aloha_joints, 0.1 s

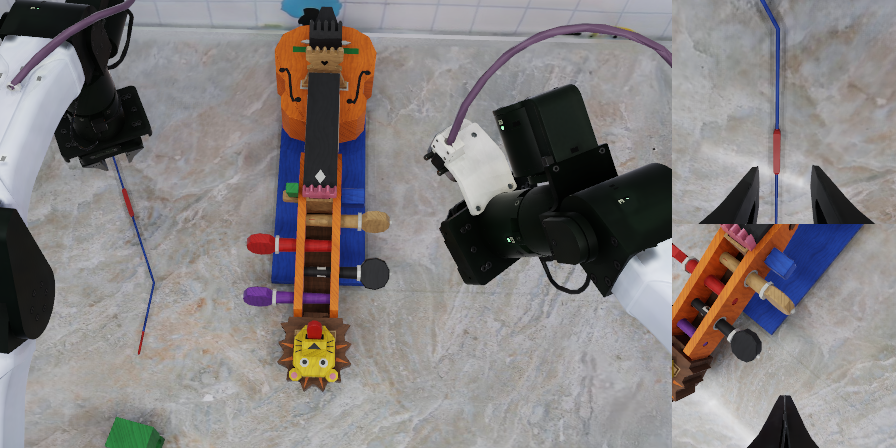R joints 25 88 82 -54 -13 -10, 330 -116 204, 36 38 -85, 63 -78 -9, 0. L joints -6 142 136 -80 -3 -29, 492 268 74, 8 5 -100, 41 -91 -1, 26. Camera 1 8 841, 47 -2 -88, 1 -100 2
[-0.106, 2.473, 2.373, -1.400, -0.048, -0.505, 0.28, 0.429, 1.537, 1.425, -0.941, -0.223, -0.173, 0.00]

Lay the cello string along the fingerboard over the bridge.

[-0.090, 2.499, 2.415, -1.481, -0.013, -0.467, 0.28, 0.429, 1.537, 1.425, -0.941, -0.223, -0.173, 0.00]
